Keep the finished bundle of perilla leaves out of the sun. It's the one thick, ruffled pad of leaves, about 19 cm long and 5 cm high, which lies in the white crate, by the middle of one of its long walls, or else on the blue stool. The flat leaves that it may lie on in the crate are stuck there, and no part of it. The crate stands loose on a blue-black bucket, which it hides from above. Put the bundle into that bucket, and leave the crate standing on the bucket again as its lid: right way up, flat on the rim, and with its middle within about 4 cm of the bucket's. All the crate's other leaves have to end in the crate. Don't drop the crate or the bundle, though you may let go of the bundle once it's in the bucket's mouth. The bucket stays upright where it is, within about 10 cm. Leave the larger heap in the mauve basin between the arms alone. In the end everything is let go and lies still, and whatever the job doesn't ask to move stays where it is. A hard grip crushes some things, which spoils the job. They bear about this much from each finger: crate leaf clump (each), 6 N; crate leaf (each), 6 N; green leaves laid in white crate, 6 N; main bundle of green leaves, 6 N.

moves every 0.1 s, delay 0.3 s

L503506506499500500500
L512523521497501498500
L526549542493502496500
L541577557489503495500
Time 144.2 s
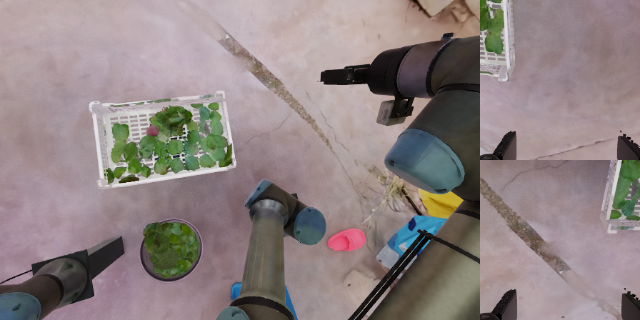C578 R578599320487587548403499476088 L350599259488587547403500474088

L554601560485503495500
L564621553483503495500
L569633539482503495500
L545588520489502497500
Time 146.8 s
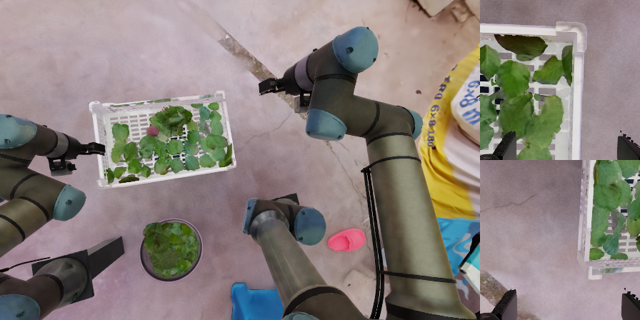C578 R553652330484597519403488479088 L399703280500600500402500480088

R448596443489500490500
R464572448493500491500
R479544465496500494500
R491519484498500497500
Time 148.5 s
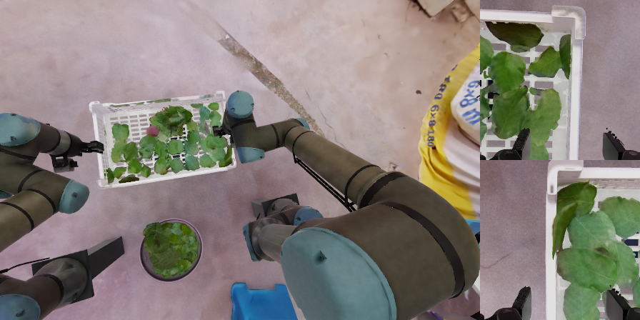C578 R527706309500600501402500481067 L397709283500600501402501480066

R503513510501500500485 L495514509501500499485
R504513510501500500486 L495514509501500499486
R503514509 L496514509
R503513510 L495514510
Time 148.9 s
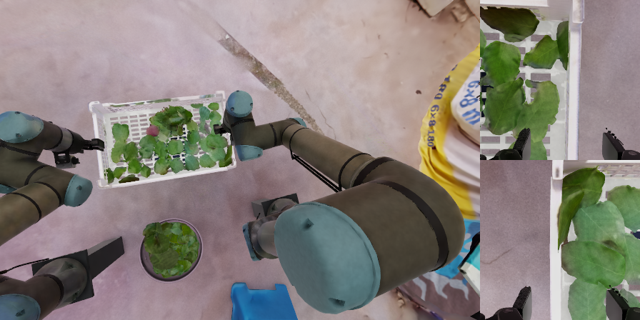C578 R528710312501600502402501481059 L395713286501600502402501481059

R503513510501501499500 L496514510501500500500
R503514508501501499495 L496515508501500500495
R502515507501501499495 L497515506501501500495
R501516506 L497516505
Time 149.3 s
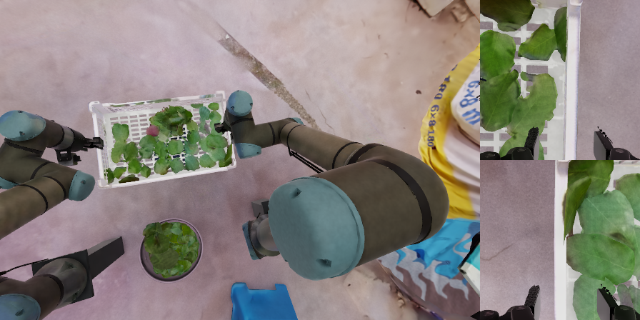C578 R529715315501600503402502481052 L393718289501600503402502481051

R502516506 L497516506
R502516504 L498517504
R501516502 L499517503
R501516502 L500517501
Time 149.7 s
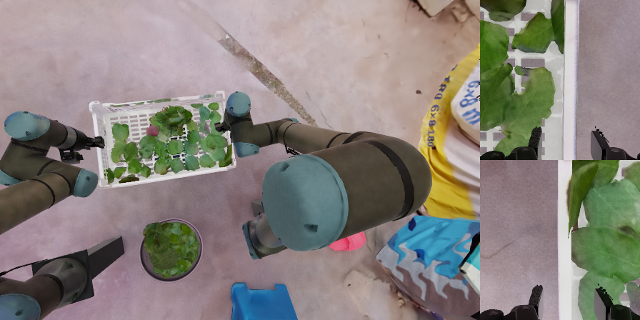C578 R529720317502600504402503482047 L392723291502600503402502482046

R501517501 L499517501
R501517501 L499517501
R500512500 L499512501
R501509500500500500490 L500509501501500500490
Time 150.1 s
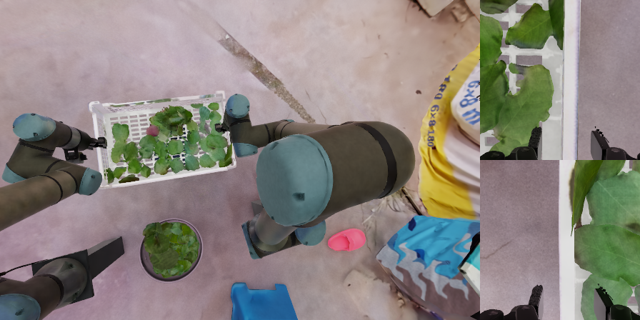C578 R529726318502600504402503482047 L392729292502600503402502482046

R501508500500500500490 L500508502501500500490
R501509500500500500482 L500509501500500500482
R500508500500500500491 L500508500500500500491
R500505500500500500487 L500505501500500500486
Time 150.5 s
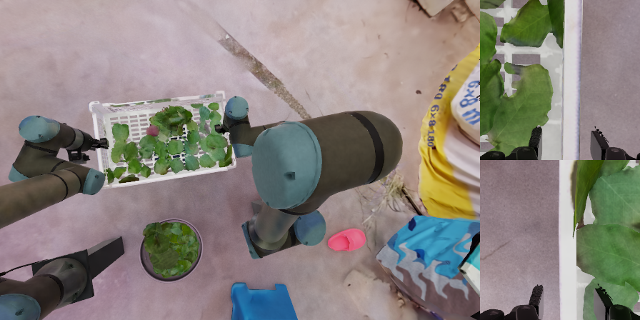C578 R530730318502600504402503482041 L391733292502600504402502482041

R500504500500500500494 L500504500500500500494
R500501500500500500490 L500501500500500500490
R500499500500500500495 L500499500500500500495
R500497500500500500490 L500498501500500500491
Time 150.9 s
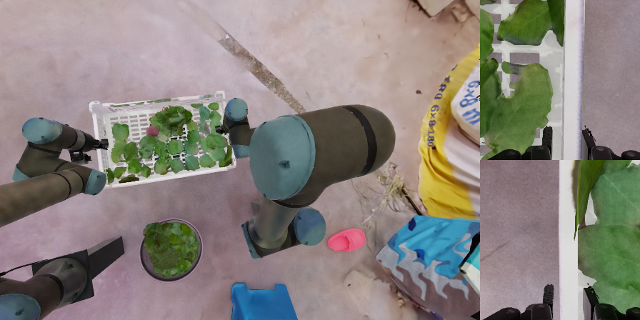C578 R530732318502600504402503482025 L391736292502600504402502482025

R500496500 L500497500500500500495
R500496500500500500491 L500496501500500500491
R500496500500500500494 L501495501500500500494
R500496501500500500486 L500495501500500500486
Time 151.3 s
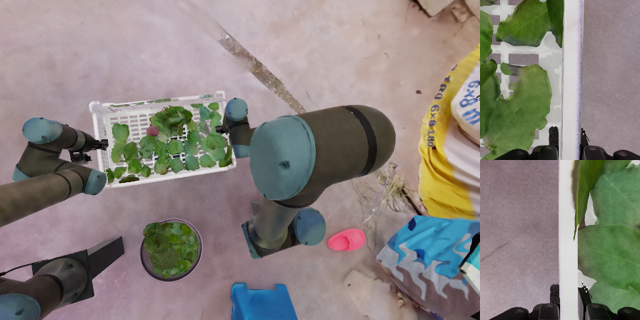C578 R530732318502600504402503482016 L391736292502600504402502481015

R500495501500500500486 L500495502501500500486
R500491501500500500486 L500490502501500500486
R500486501 L500486501
R500482502 L500482501
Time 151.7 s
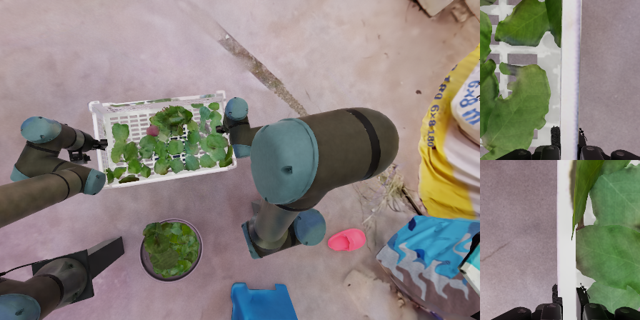C578 R530731318502600503402503482014 L391734292502600503402502481014

R500482502 L500483501
R500484502 L500484501
R500490502 L500490501
R500495502 L501496501
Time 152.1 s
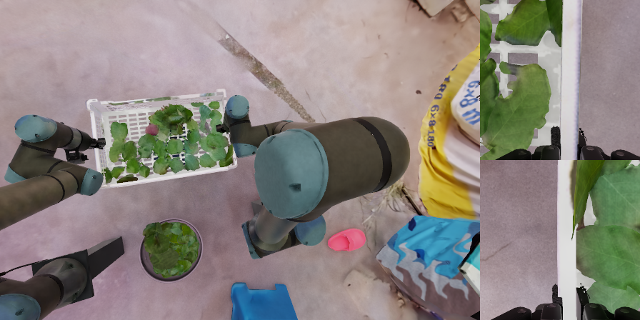C578 R530726318502600503402503482014 L391730292502600504402502481014

R500499502
R500499502
hold
hold
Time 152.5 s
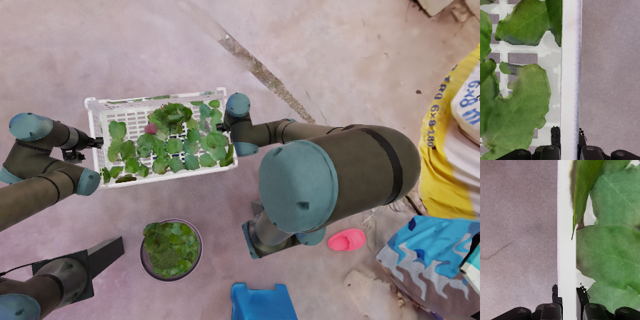C578 R530723318502600503402503482014 L391727292502600504402502481014

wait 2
R497500506 L498500506
R495500511 L495500511
R493501515 L493500515
R493502513 L492500514
R492503513 L492500514
R492503513 L492500514
R493503513 L492500515
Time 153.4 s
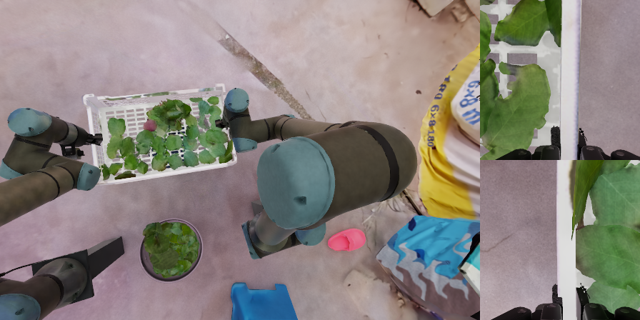C578 R528723323502600504402503482014 L390726296501600505402502481014

R493502513 L493500515499500500490
R493502513 L493500514
R493502513 L493501514
R493502513499500501490 L493501514
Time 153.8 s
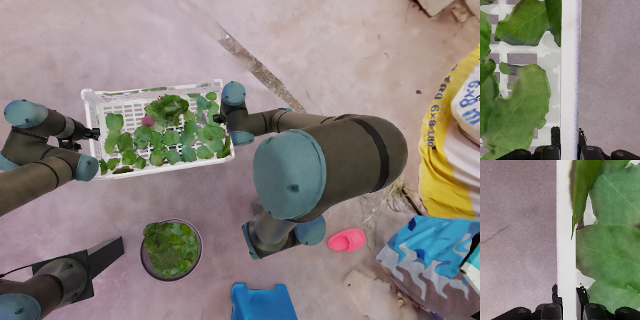C578 R525723328502600504402503482014 L387726301501600504402502481014

R493502513 L492501515
R492503513 L492500514
R493503514 L492500515
R493503513 L492500514
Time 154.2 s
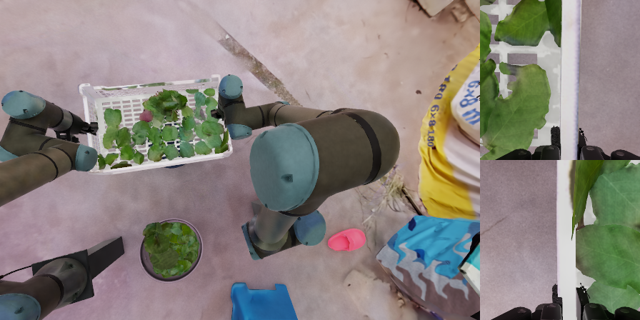C578 R523723333502600504402502482014 L385726307501600504402502481014

R493502513 L492500515
R493502513 L492500514499500500490
R493502513 L492501514
R493503513 L492501514
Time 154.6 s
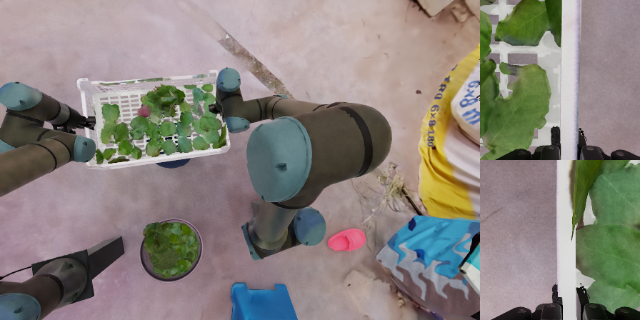C578 R520724339501600504402502482014 L382726312502600504402502482014

R493503513 L492501514
R492503514 L492500514
R493503513498500500490 L492500514
R493503513 L492500514499500501490
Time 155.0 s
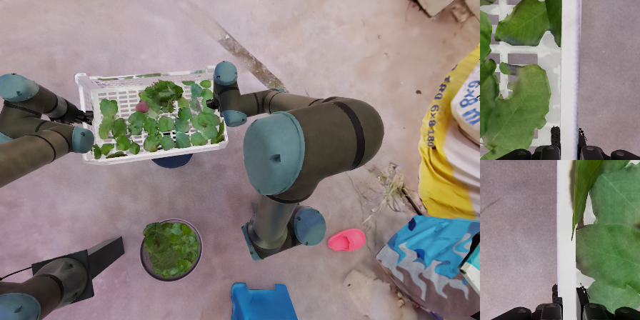C578 R518724344501600504402502482014 L380726317502600503402502482014

R493503513 L492501515
R493502513 L492501515
R492502513 L492501514
R492502513 L492500514
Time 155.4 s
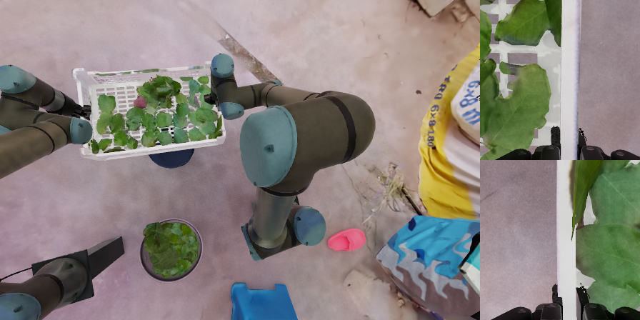C578 R515724349501600502402501482014 L377726323501600503402502482014

R492503513 L492500514
R493503513 L492500515
R493503513 L492501514
R493503513 L492500514
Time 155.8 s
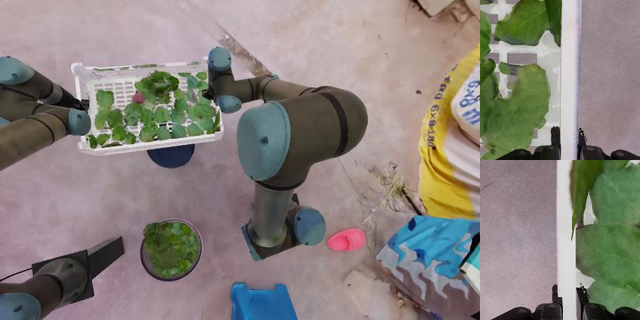C578 R513724355501600502402501482014 L374726328501600502402501482014

R492503513 L492501514
R493503513 L492500514499500500490
R493503513 L492501514
R493503513 L492500514
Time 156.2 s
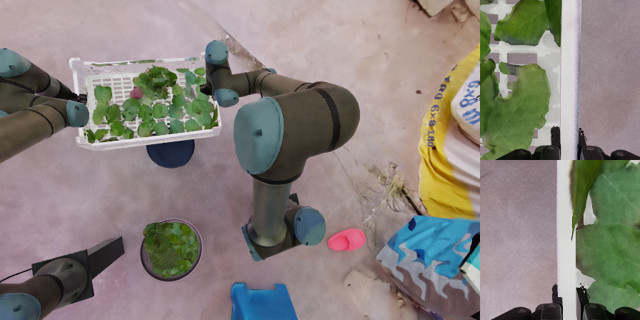C578 R510725360501600502402501482014 L372726334501600502402501482014

R492503513499500500490 L492501514
R492503513 L492501515
R492503513 L492501515
R492503513 L492500515
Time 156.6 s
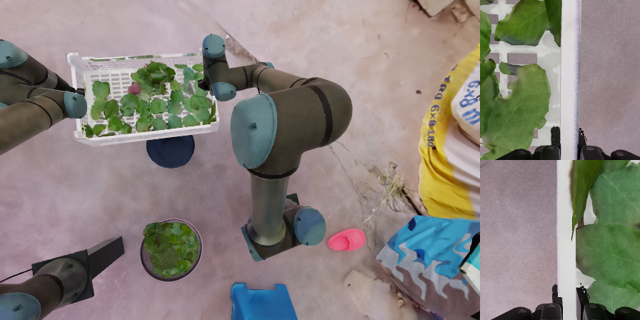C578 R508725365501600502402501482014 L369726339501600502402501482014

R492503513 L492500514499499500490
R493504513 L492501514
R493505513499500500490 L492503514
R493506513 L492504513
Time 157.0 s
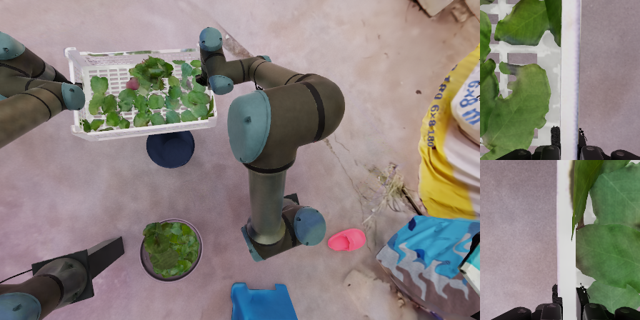C578 R505725371501600502402501482014 L367726344501600502402501482014

R492507512 L492504513
R493506512 L492503513
R493508512499500500490 L492505513
R494509511 L493507513
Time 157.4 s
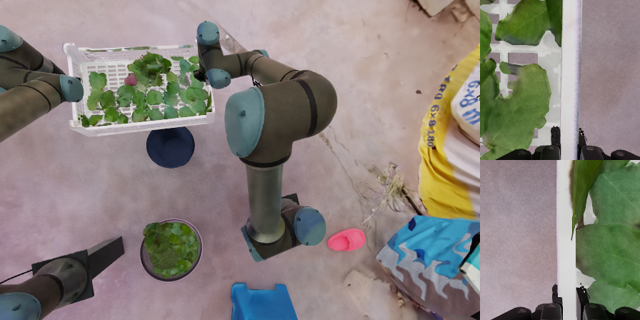C578 R502726376501600501402501482014 L364727350501600501402501481014

R493512511 L493509512499500501490
R494511510 L493509512
R494513510 L493510511
R494514508 L494512510
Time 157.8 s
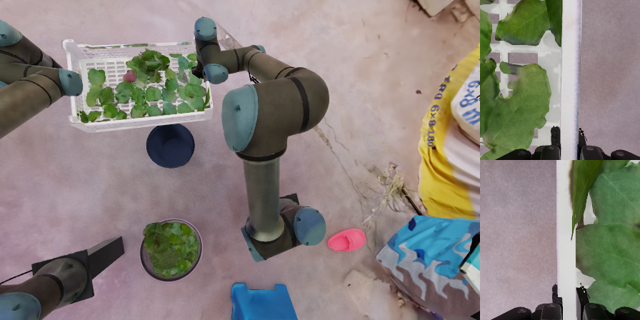C578 R500728381500600501402501482014 L362729354501600501402501481014

R494515508499500500490 L494512509
R495516506 L495514507
R496517504 L496515506
R497518503 L496516505
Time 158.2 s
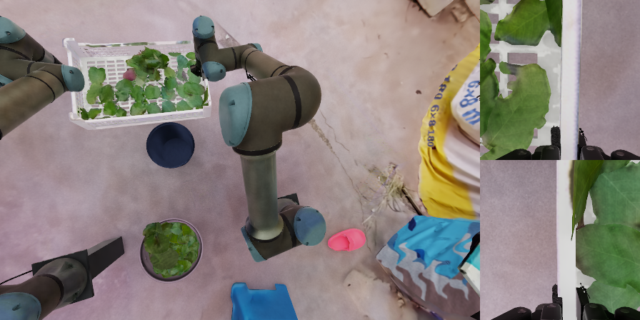C578 R498732385500600501402501482014 L360732359500600500402500481014

R496517504 L496515505
R497518502 L496515503
R498518500 L497516502
R499519499 L498517501
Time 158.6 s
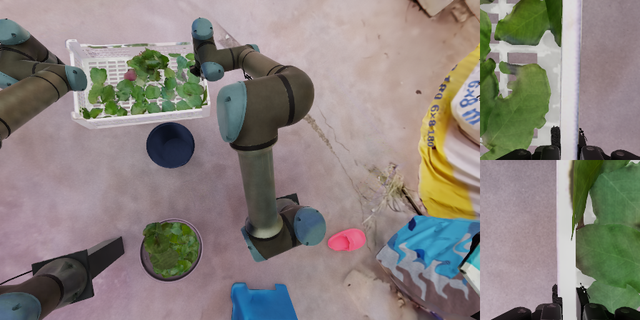C578 R497737387500600501402501482014 L359738361500600500402500481014

R499519500 L498517501
R499519500 L498517501
R499518500 L498516501
R499519499 L498517501
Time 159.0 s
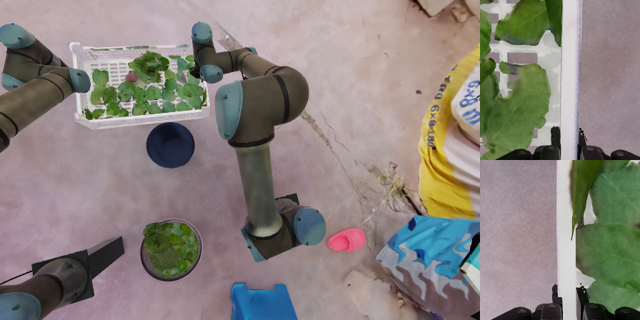C578 R497743388500600500402500482014 L358743362500600500402500481014

R499519499 L498517500
R499519498 L499517500
R499519498 L499517500
R499519498 L499517500
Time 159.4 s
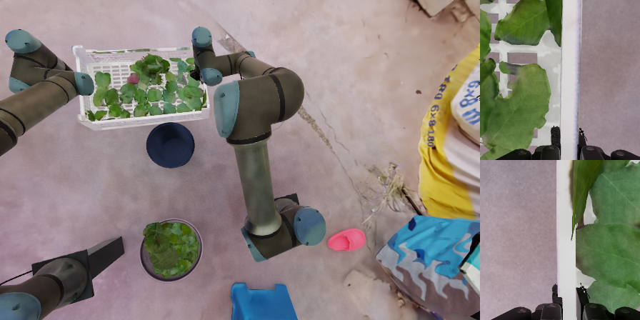C578 R496749389500600500402500482014 L358749362500600500402500481014

R499519498 L499517500
R499519498 L499517499
R499519498 L499517499
R499519498 L499517500
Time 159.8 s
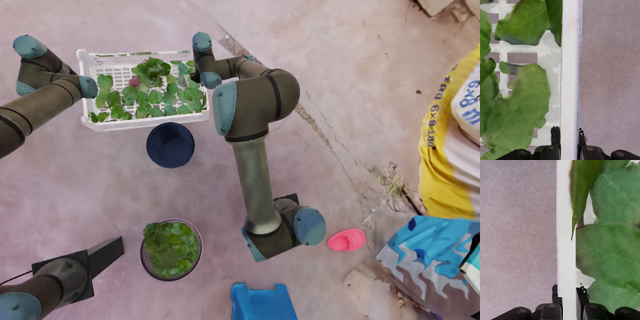C578 R496755389500600500402500482014 L358755362500600500402500481014

R499518498 L499516500
R499519498 L499517500
R499519498 L499517499
R499519498 L499517500
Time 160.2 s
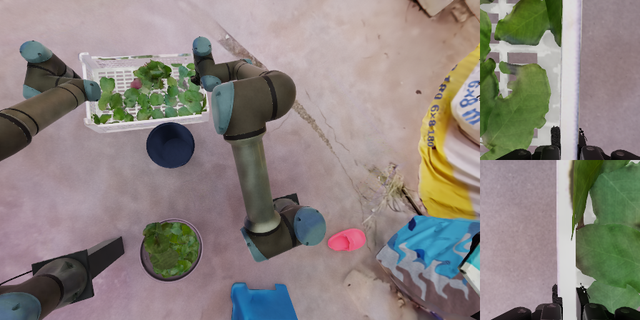C578 R496761389500600500402501482014 L358761362500600500402500481014

R499519498 L499517500
R499519498 L499517500
R499519498 L499517500
R499518498 L499517500
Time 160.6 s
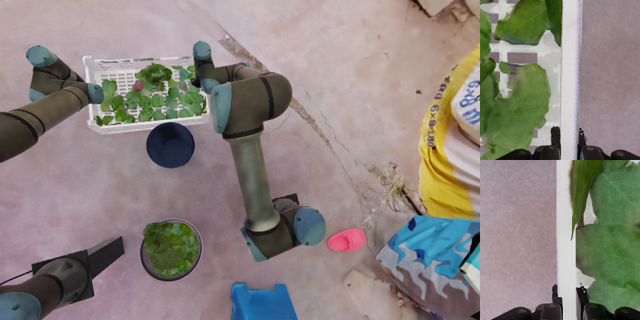C578 R496767389500600500402501482014 L358767362500600500402500481014

R500519498 L499517500
R500519498 L499517499
R499519498 L499517499
R499519498 L499517500
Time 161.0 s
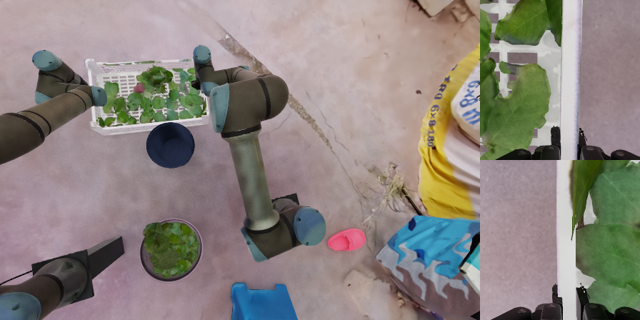C578 R496773389500600501402501482014 L358773362500600500402500481014

R500519498 L499517500
R500518498 L499516500
R500514498 L499512499
R500512498 L499510499
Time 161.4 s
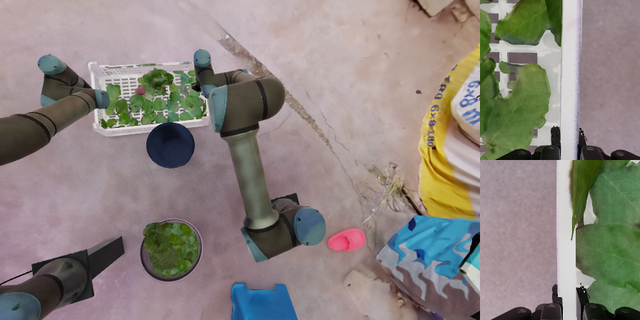C578 R496779389500600500402501482014 L358779362500600500402500481014

R500510498 L499508500
R500510498 L499508500
R500509499 L499507500
R500507498 L499505499
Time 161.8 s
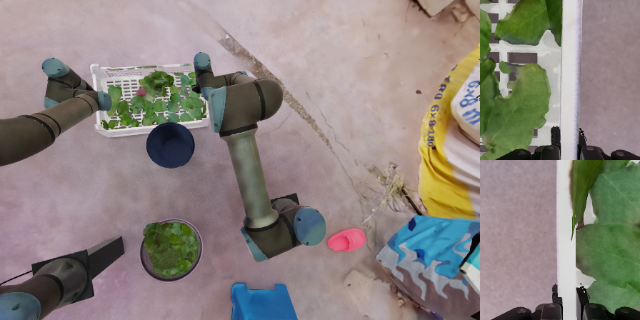C578 R496783389500600500402500482014 L358783362500600500402500481014

R500505498 L499503500
R500503498499500500516 L499501499500500500516
R500502498499500500516 L499501499499500500516
R500497498499500500532 L499495499499500500532
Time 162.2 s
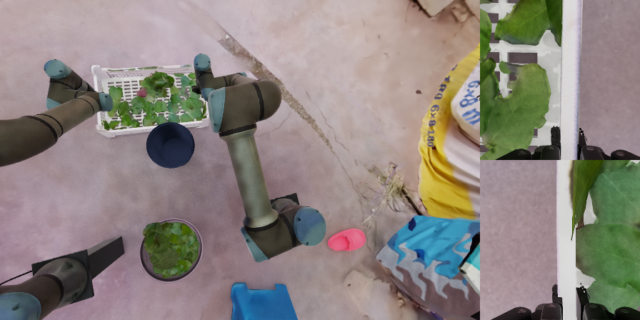C578 R496785389500600501402501482014 L358786362500600500402500481014

R500491498500499500523 L499489499499500500524
R500485499500500500525 L499484499500500500524
R500482500500500500514 L499481500500500500512
R500482499500500500509 L499482500500500500508
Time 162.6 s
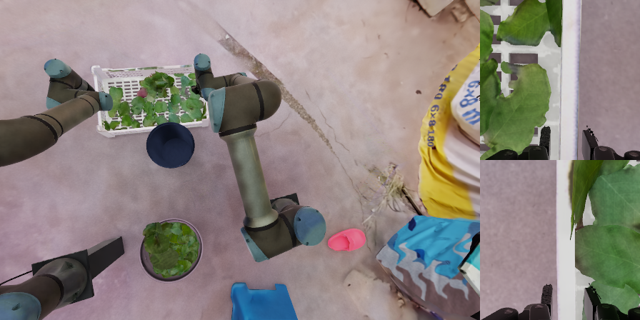C578 R496785388500600500402500482036 L358785362500600500402500481037

R500483499 L499482500
R500489500 L499489500
R500495500 L499494499
hold
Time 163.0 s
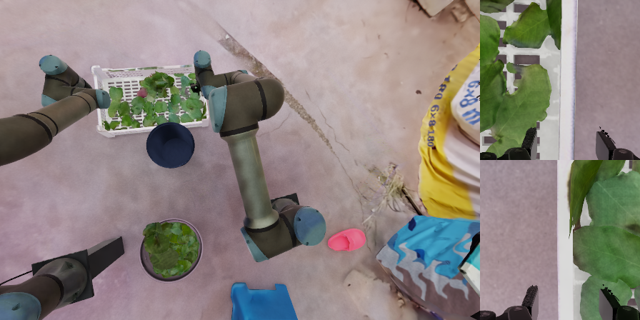C578 R496779388500600500402500481055 L358779362500600500402500481055

hold
hold
hold
hold
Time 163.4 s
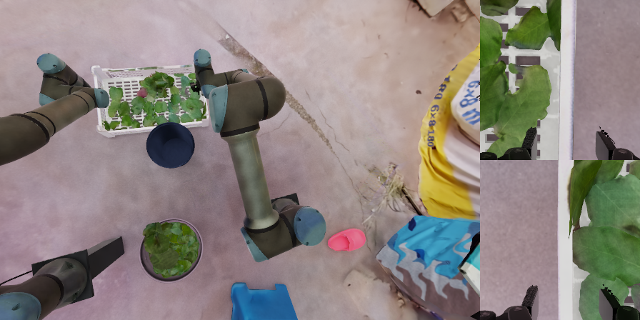C578 R496777388500600500402500481055 L358777362500600499402500481055

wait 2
R496500502500495501500 L505500504501506500500
R491500504501489501500 L510500507502511499500
R488499506502485501500 L515500510503516499500
R488502504502484501500 L515501509502515499500
R489502504502484501500 L515502509502516500500
R488502504502484502500 L515502509502515500500
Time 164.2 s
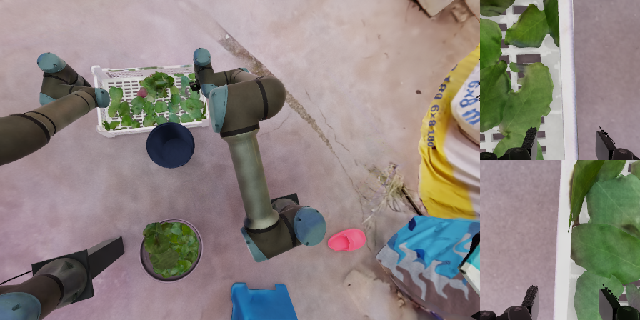C578 R494776389499600501404499473055 L360776364500600501401500489055

R488502504502485501500 L515503508502516499500
R488502504502485501500 L515503509502515499500
R488502504502485501500 L515503509502516499500
R488502504501484501500 L515502509502516500500
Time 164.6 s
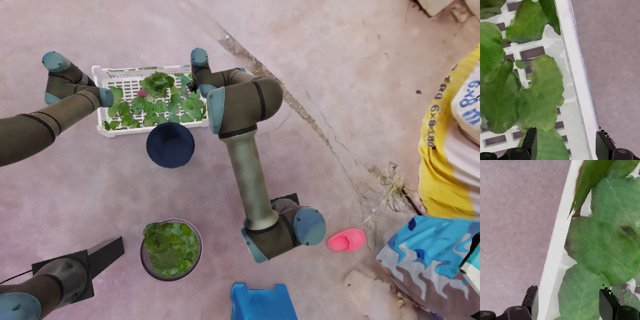C578 R490776391497600503411499455055 L365776367501600504400501509055

R488502504501484501500 L515502508502516500500
R488502504501484501500 L515502508502515500500
R489502503502485502500 L515503508502515499500
R488501504502485502500 L515502509502516499500
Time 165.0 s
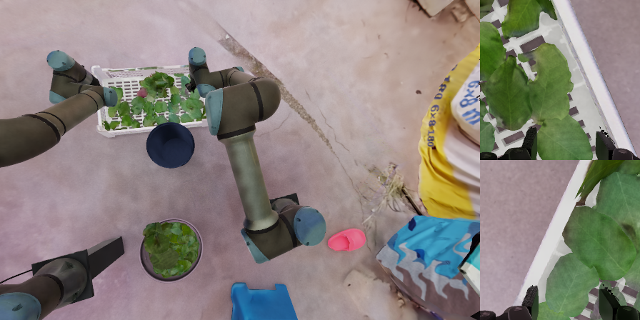C578 R486776393495600505421499438055 L369776371503600507404501528055

R488502504502485501500 L515502509502516499500
R488502504502484501500 L515502508502516500500
R488503504502484501500 L515503508502515500500
R488502504502484502500 L515503508502516500500
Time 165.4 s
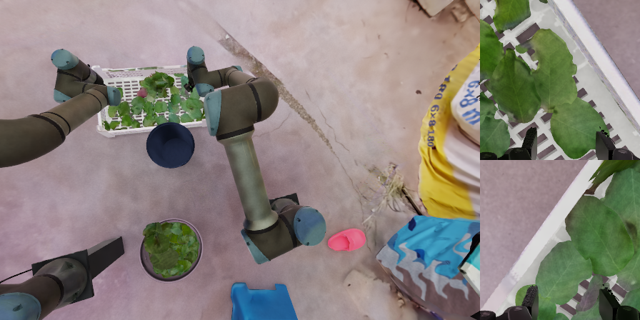C578 R482776394492600506435499424055 L374776374505599509411501546055

R488502504502485501500 L515503508502515499500
R489502503502485501500 L515503508501516499500
R488502503502485501500 L515503508501515499500
R488502504501484501500 L515502508502516500500
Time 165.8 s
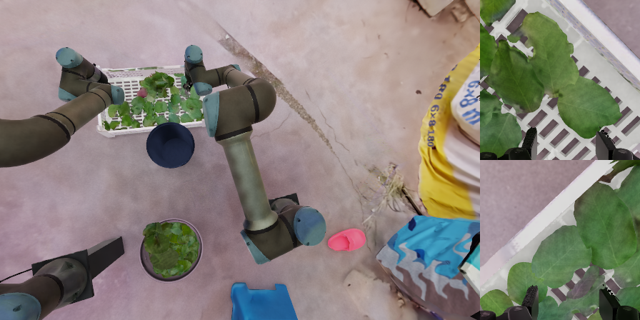C578 R478776396489599507451500413055 L379775378508599511422499563055

R488502504501484501500 L515503508502515500500
R488502504502484501500 L515502508502516500500
R488502503502485502500 L515503508502516499500
R488502503502485502500 L515503507502516499500
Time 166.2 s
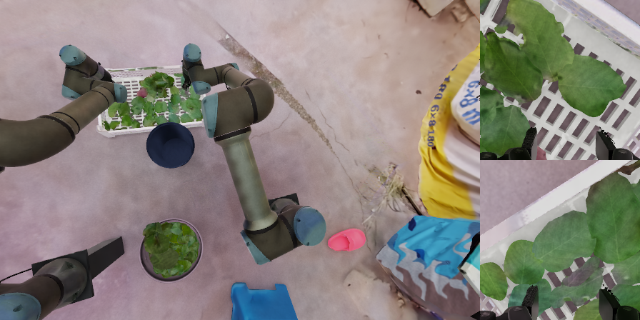C578 R474776398486599506468502405055 L384775381510599511436498577055

R489502503501484501500 L515503508502515499500
R489503503502484501500 L515503508501515500500
R488502504502484501500 L515502508502516500500
R488502504502485501500 L515502508502516500500
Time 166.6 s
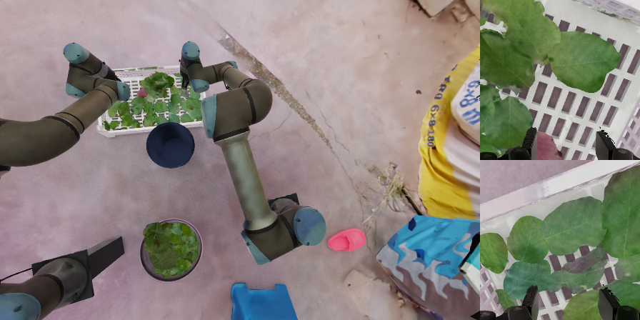C578 R470775399483598506487504401055 L389775385514598512452496588055

R488502504501486501500 L515502507502515499500
R493503501501491501500 L510503505501509499500
R493500501501493501500 L509501504500507500500
R493498501501494500500 L508500503500505500500
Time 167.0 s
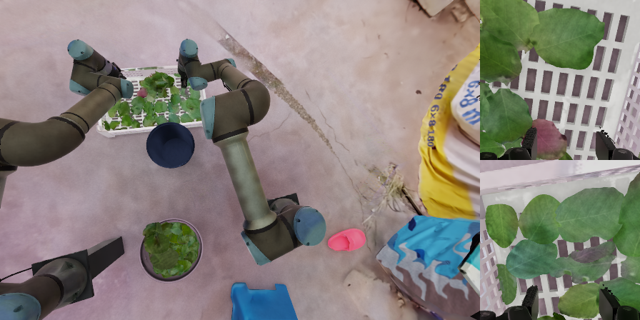C578 R466775401481598505507506400055 L394775388516598512470493595055

R492496503501494500500 L509498504500506500500
R492495502500497500500 L508496503500503500500
R492493502 L509493504
R490489503 L510490504
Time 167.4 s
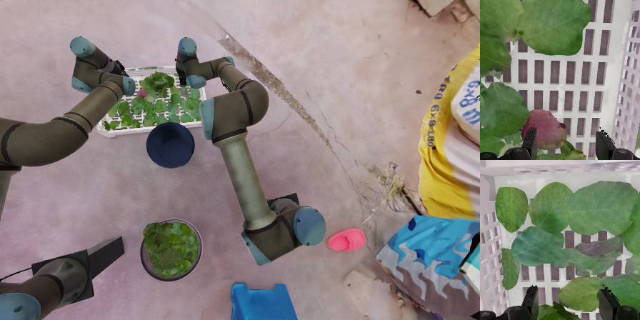C578 R463774402479598504516508402055 L397774390518598511479492597055

R490488503 L510486507
R489487504 L510485507
R489486505 L510486507
R493491504 L507491505
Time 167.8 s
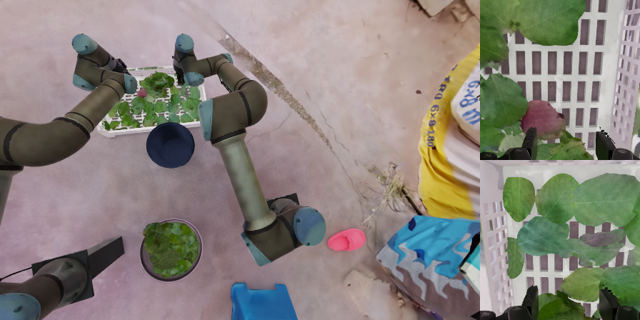C578 R460772403479598504518508402055 L400771392518598511481493598055

R497496501 L503496502
hold
hold
hold
